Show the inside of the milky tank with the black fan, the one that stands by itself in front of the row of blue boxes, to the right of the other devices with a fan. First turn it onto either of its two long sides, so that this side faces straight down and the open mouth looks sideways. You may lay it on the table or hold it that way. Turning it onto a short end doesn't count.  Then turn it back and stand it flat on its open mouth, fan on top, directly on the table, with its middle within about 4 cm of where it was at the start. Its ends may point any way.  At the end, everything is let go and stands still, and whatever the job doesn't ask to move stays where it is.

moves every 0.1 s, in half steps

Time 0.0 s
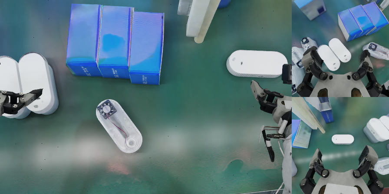C578 R580681302500556583600500499121e576678178 L431680300533559574591500459120e419666179

R471496494498496500500
R442494485498492498500
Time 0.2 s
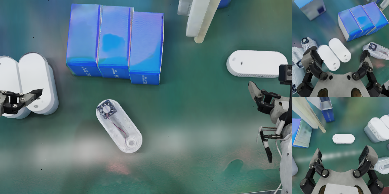C578 R576681301500556583600500501121e576678178 L431680300533559574591500459120e419666179

R454492490
R452496490498494500500
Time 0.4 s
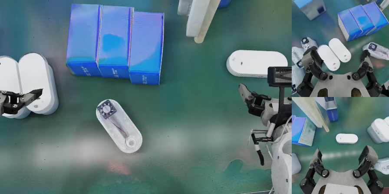C578 R572680300498557582600499503121e575678177 L431680300533559574591500459120e419666179

R440496485498494500500
R426492485498490500500
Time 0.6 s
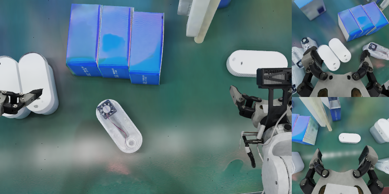C578 R565680299496558582600499505121e574678177 L431680300533559574591500459120e419666179

R427496483496490500500
R427494483498490500500
